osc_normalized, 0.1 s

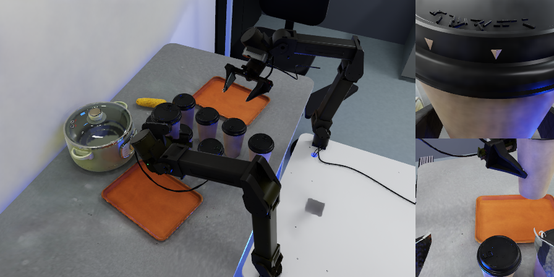R 277 -67 328, 18 89 -41, 97 -23 -7, 87. L 427 124 266, 35 -89 -29, -93 -36 -1, 72. Camera -51 839 1111, 30 -63 -72, -90 -43 0

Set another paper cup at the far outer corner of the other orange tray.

[-0.038, -0.024, -0.051, -0.001, -0.001, -0.008, -1.00, 0.057, 0.066, -0.001, 0.001, 0.001, 0.037, 0.30]
